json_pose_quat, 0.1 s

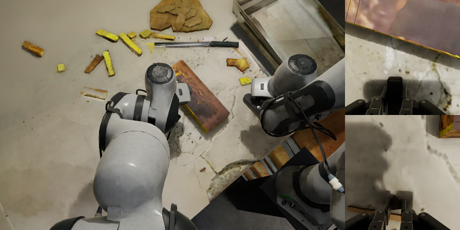R 271 -400 15, -4 0 -100, 100 -1 -4, 20. L 485 -96 13, -1 0 -100, -95 -30 0, 25. Camera 233 58 943, 24 -19 -95, -61 -79 0
{"right": {"position": [0.271, -0.400, 0.015], "rotation": [0.014, -0.712, -0.702, 0.014], "gripper": 0.020}, "left": {"position": [0.485, -0.096, 0.013], "rotation": [0.000, 0.808, -0.590, -0.003], "gripper": 0.025}}

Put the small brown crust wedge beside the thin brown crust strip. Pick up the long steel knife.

{"right": {"position": [0.259, -0.431, 0.014], "rotation": [0.014, -0.708, -0.706, 0.009], "gripper": 0.036}, "left": {"rotation": [0.000, 0.808, -0.589, -0.003], "gripper": 0.000}}
